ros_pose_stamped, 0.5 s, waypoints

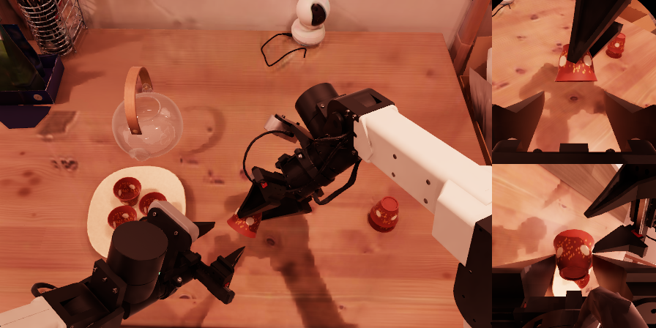R 327 -15 156, -23 71 -67, -28 61 74, 42. L 288 31 146, 62 -62 -48, -68 -73 8, 62. Camera -12 -10 769, 58 1 -82, 0 -100 -1
right_pose: {position: {x: 0.3266, y: -0.0150, z: 0.1563}, orientation: {x: 0.177, y: -0.896, z: -0.404, w: 0.050}}
right_gripper: {position: 0.0423}
left_pose: {position: {x: 0.2877, y: 0.0310, z: 0.1457}, orientation: {x: 0.808, y: -0.294, z: 0.461, w: 0.218}}
left_gripper: {position: 0.0619}

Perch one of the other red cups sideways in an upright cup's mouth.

right_pose: {position: {x: 0.3241, y: -0.0130, z: 0.1618}, orientation: {x: 0.182, y: -0.891, z: -0.413, w: 0.048}}
right_gripper: {position: 0.0299}
left_pose: {position: {x: 0.2889, y: 0.0269, z: 0.1556}, orientation: {x: 0.800, y: -0.292, z: 0.473, w: 0.223}}
left_gripper: {position: 0.0611}
